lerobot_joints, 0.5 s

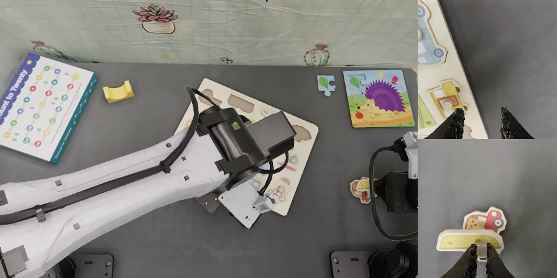R joints -14 51 29 -57 -13 -14, 153 -308 55, 23 17 -96, 5 -98 -17, 10. L joints -61 108 80 -66 0 68, 159 20 69, -4 5 -100, -77 64 6, 31. Camera 82 33 627, 29 -2 -96, -1 -100 1
{"right_j1.pos": -13.6, "right_j2.pos": 50.9, "right_j3.pos": 28.8, "right_j4.pos": -56.8, "right_j5.pos": -12.7, "right_j6.pos": -14.2, "right_grip.pos": 11, "left_j1.pos": -61.3, "left_j2.pos": 108.2, "left_j3.pos": 80.3, "left_j4.pos": -65.6, "left_j5.pos": 0.4, "left_j6.pos": 68.1, "left_grip.pos": 33}

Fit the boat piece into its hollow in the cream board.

{"right_j1.pos": -5.3, "right_j2.pos": 52.2, "right_j3.pos": 30.1, "right_j4.pos": -55.5, "right_j5.pos": -9.7, "right_j6.pos": -65.7, "right_grip.pos": 0, "left_j1.pos": -51.9, "left_j2.pos": 90.7, "left_j3.pos": 63.0, "left_j4.pos": -59.7, "left_j5.pos": 0.3, "left_j6.pos": 57.5, "left_grip.pos": 34}
